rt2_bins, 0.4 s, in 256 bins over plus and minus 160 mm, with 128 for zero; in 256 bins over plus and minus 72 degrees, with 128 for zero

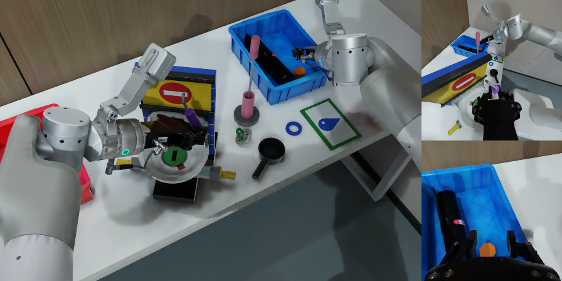R 710 -303 110, 71 -28 -64, -32 -95 6, 39. L 558 65 212, 12 -83 -55, -93 -28 22, 16. Camera 151 252 830, 50 -26 -83, -46 -89 0

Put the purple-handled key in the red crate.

0 80 172 164 118 106 152 113 102 72 129 102 151 143 255
